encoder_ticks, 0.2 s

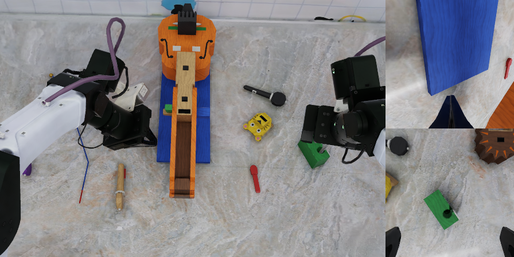R joints 10 91 73 -49 10 17, 371 -277 140, 41 -13 -90, -18 -98 6, 91. L joints -19 118 85 -43 34 -22, 381 77 60, 2 -59 -80, -3 -80 59, 0. Camera 1 8 841, 47 -2 -88, 1 -100 2
2158,3088,2881,1493,2167,2239,91,1827,3386,3013,1559,2436,1802,0

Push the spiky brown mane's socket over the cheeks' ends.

2053,3212,2980,1475,2061,2112,92,1826,3390,3012,1559,2435,1801,0
